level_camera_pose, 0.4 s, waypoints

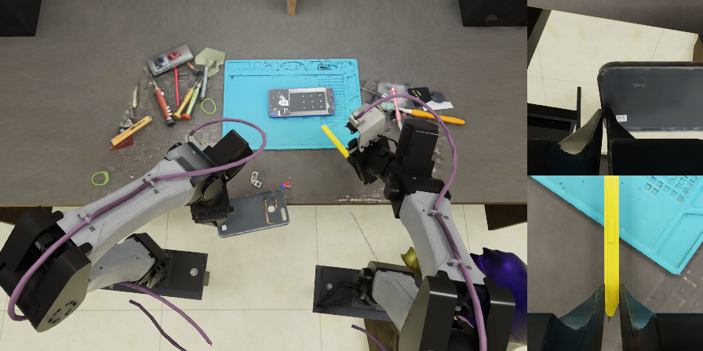R 189 813 271, -44 67 60, 81 1 58, 10. L -104 821 136, -1 100 -1, 98 1 18, 3. Camera 875, 0 96 27, 100 1 0
R547703318456567560581501558010 L474705284499600499598501518003

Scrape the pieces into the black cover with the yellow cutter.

R539704319433564538550501587001 L484709280499600499600501506000
